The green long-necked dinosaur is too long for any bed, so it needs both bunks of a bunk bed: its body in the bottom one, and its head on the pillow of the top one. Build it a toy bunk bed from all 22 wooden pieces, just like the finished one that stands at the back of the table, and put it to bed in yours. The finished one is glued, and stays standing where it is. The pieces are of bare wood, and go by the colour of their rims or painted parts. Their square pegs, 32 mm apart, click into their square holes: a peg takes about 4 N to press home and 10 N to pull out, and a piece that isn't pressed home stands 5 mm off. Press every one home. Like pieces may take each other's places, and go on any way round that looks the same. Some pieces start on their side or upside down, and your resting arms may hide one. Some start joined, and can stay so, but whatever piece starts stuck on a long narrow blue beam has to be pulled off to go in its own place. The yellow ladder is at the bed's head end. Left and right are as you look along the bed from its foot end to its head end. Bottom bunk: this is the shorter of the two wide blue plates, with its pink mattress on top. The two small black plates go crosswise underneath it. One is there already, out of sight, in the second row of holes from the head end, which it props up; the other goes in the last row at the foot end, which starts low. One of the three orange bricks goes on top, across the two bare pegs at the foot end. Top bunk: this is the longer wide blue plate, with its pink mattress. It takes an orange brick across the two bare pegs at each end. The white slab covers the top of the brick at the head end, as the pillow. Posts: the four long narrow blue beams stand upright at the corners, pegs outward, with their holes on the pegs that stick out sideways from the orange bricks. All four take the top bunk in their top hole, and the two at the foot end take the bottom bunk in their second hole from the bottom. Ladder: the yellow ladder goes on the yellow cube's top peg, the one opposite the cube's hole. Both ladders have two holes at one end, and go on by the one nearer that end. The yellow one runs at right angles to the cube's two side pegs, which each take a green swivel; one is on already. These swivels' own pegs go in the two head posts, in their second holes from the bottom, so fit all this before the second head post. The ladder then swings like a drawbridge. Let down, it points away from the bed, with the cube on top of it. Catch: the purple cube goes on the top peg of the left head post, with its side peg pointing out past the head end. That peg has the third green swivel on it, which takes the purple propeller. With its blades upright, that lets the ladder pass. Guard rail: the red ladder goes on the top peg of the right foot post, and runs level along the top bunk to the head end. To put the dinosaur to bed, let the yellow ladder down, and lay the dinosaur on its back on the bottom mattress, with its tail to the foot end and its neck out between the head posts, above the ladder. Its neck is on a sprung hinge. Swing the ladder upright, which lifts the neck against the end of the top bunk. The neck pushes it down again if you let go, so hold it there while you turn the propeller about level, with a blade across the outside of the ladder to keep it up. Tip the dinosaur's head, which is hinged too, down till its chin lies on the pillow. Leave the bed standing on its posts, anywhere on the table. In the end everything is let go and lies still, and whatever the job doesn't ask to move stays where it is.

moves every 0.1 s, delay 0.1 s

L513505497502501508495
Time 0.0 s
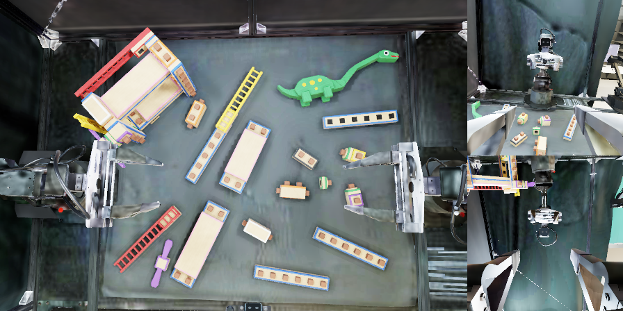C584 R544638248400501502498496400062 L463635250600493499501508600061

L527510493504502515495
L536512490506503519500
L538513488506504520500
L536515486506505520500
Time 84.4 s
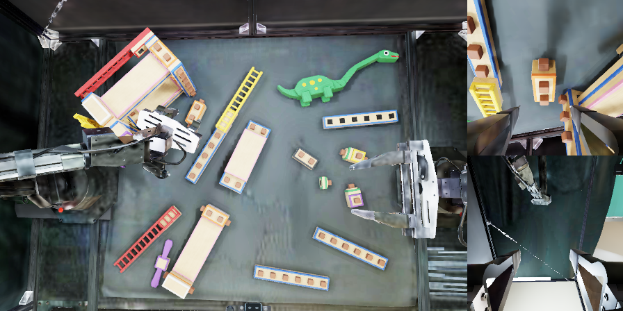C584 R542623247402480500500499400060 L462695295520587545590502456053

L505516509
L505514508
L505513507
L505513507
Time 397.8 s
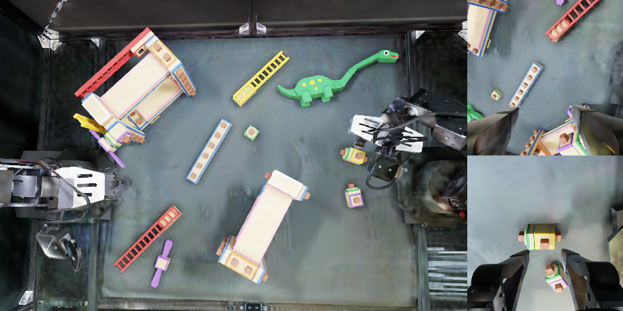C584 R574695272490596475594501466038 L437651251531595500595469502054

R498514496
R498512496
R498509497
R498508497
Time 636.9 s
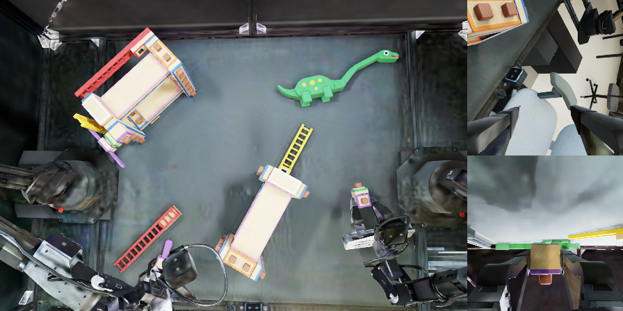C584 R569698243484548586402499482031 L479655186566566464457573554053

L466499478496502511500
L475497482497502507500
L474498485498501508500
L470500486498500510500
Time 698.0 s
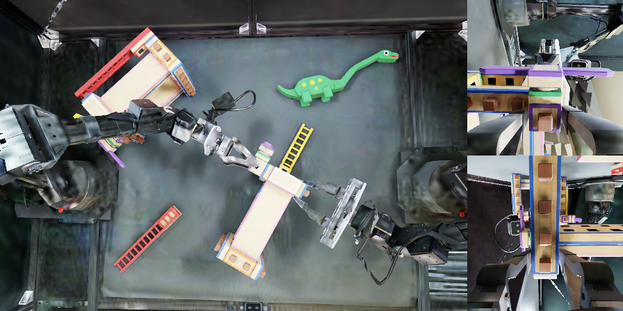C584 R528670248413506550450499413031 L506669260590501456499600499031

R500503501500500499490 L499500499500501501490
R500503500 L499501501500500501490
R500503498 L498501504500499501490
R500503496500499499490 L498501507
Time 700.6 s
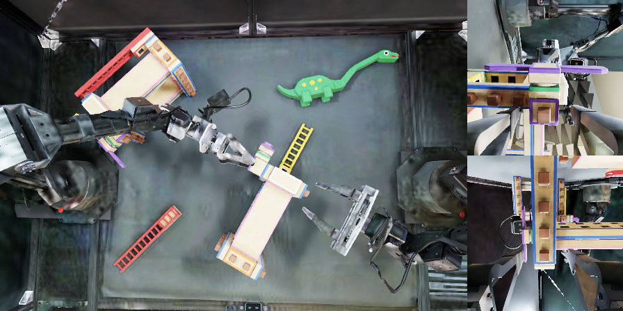C584 R535671244413507550450499413053 L503669261590503456497600500053

R525497484 L490495497500501504500
R513498491 L494501492500501506500
R505499499 L496508486500501509500
L496511481500501511500
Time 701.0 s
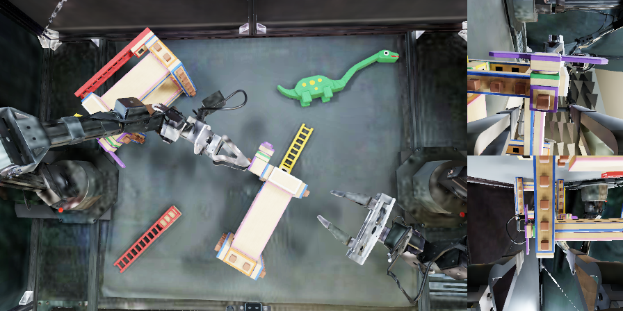C584 R542670240413507550450498413053 L500669259589508456490600499053

L496512476501502511500
L495514476501502512500
L493515476502501513500
L490519472503500516500
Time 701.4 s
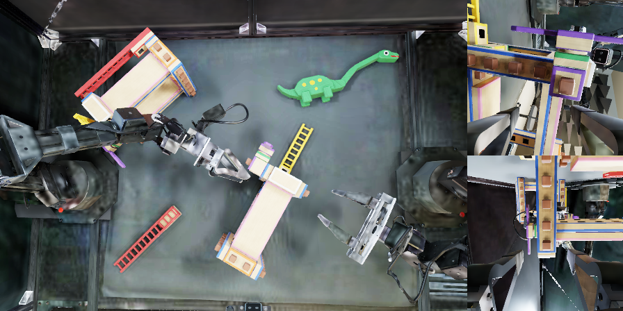C584 R542670240414507550450499413053 L499674252586521454476597500053

L487522470504500518500
L484524470506498519500
L483525473508497519500
L484525477512495517500
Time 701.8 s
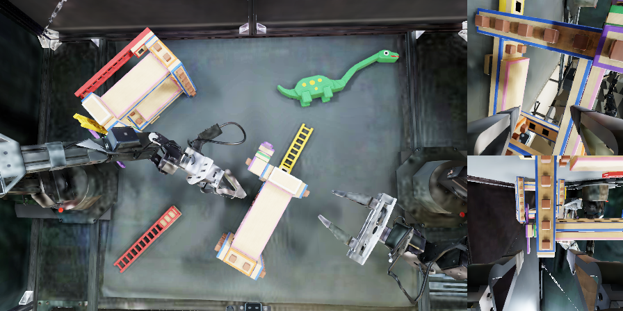C584 R542670240413507550450499413053 L494682242580541457455589503053

L484526481515494515500
L485524485518493512500
L486522489519493511500
L485519493520493510500
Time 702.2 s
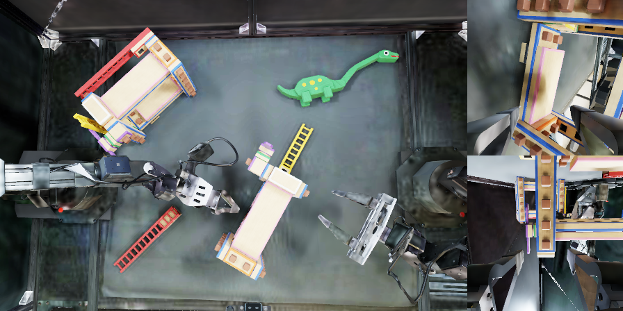C584 R542670240413507550450499413053 L489692235573564474438577516053

L484516496520493509500
L483513498522495507500
L481511498522496508500
L478509499522496509500
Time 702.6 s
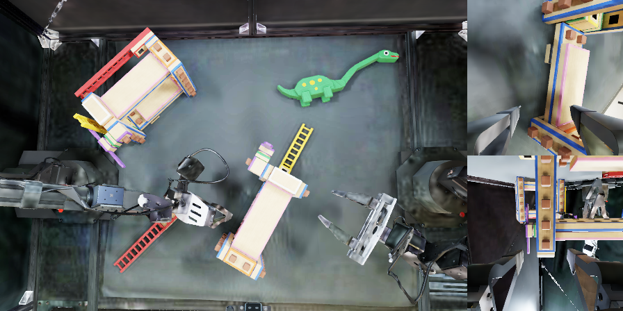C584 R542670240413507550450499413053 L483697233567574496430565531053

L477507500520495509500
L476503500521497508500
L477500500521498507500
L475497500521499507500
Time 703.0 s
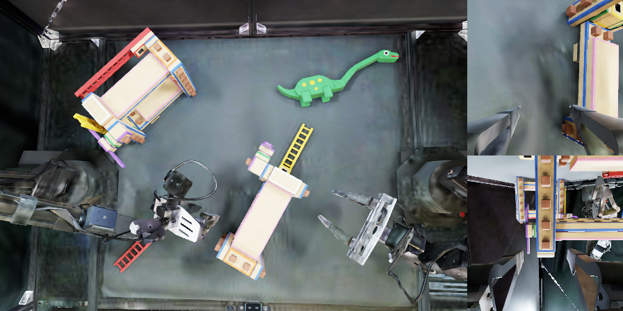C584 R542670240413507550450499413053 L473700232557580518422546541053

L473495501522499508500
L471493501522500508500
L469491500522500508500
L466490498522500508500
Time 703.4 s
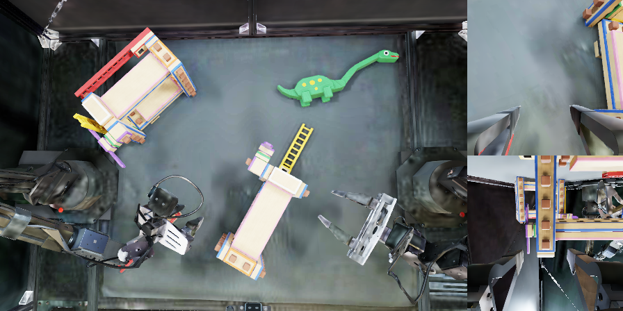C584 R542670240413507550450499413053 L462699232548579538418526551053

L465489495522501508500
L464488491520502507500
L464489488519503506500
L471490488515503504500
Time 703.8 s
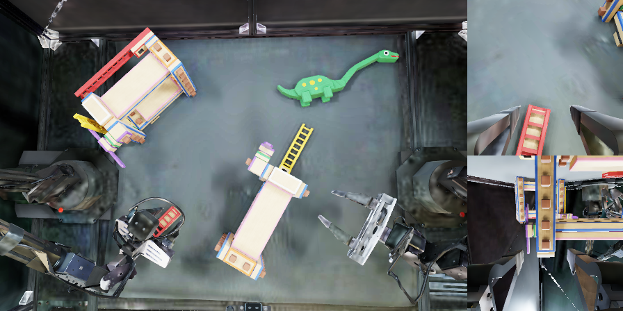C584 R542670240413507550450499413053 L449696229541573554418504557053

L473494483512504502500
L474497477509505500500
L473499471507506499500
L482498479505504498500
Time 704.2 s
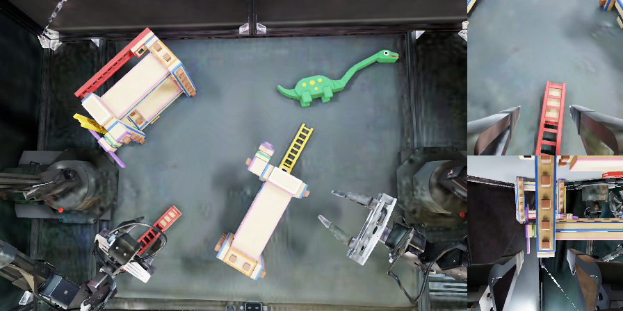C584 R542670240413507550450499413053 L439696222542568559422494562053

L484501480502504497500
L484503479501503496500
L482504477500504496500
L485503479500504496500
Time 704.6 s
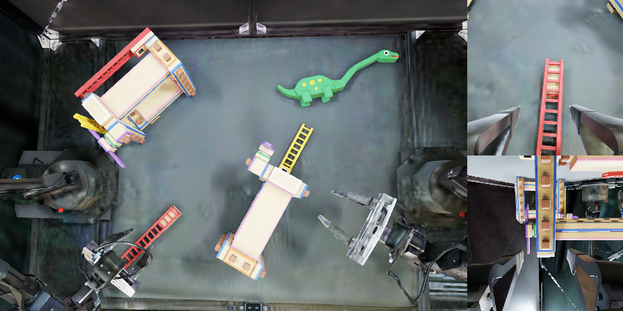C584 R542670240413507550450499413053 L433697216546567558425495566053

L489502484500503497500
L492504489501502497500
L495506493500501497500
L497507495500501496500
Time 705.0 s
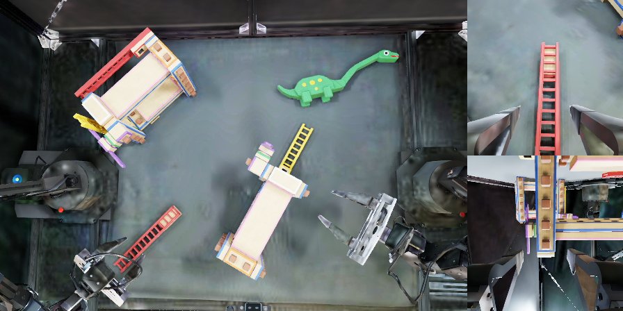C584 R542670240413507550450499413053 L429699210549567556428496569053

L497506496500501497500
L497506497501502497500
L497506498501502497500
L498506498501502497500
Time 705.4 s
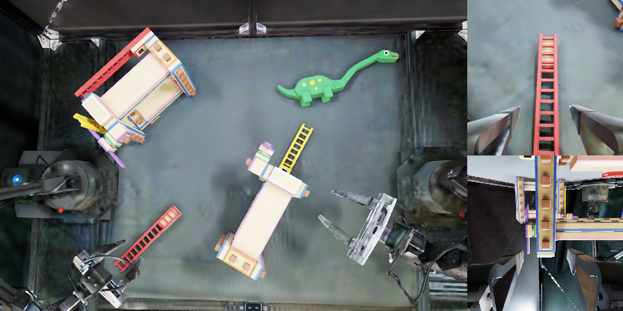C584 R542670240413507550450499413053 L427702208551567554429497571053

L499504500501501497500
L500502501
L501500502
L502500502
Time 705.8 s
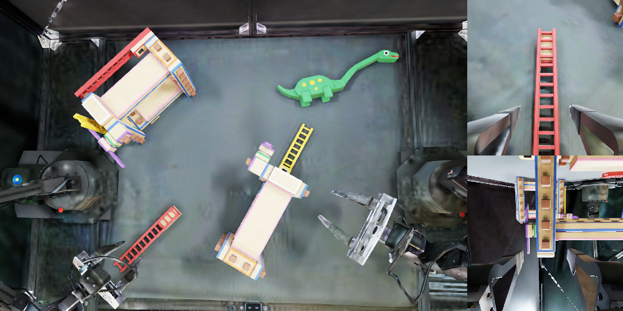C584 R542670240413507550450499413053 L426703208552567553430498571053

L502499502
L502499503
L502499502
hold
